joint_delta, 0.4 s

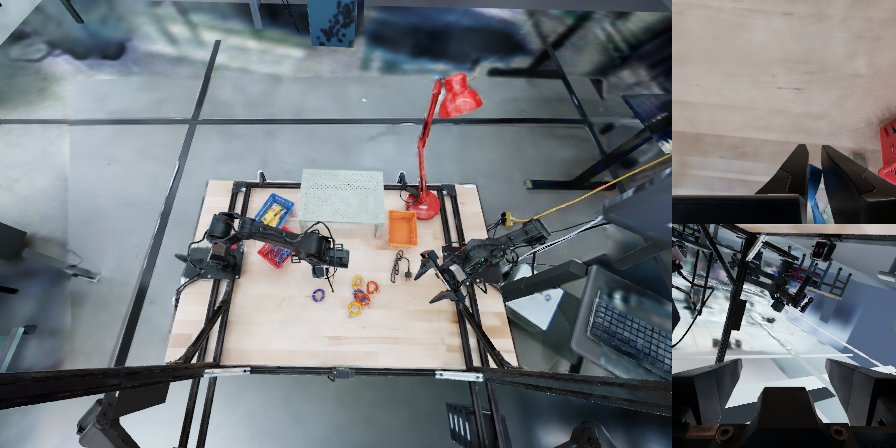R joints 24 5 0 4 -14 -19, -127 -249 198, -59 81 -2, -76 -56 -32, 79. L joints -4 113 85 -63 -22 78, 25 91 100, 38 -2 -93, -8 100 -5, 7. Camera -307 26 1043, 43 0 -90, 1 -100 0

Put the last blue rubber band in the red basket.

L503251231547585665493
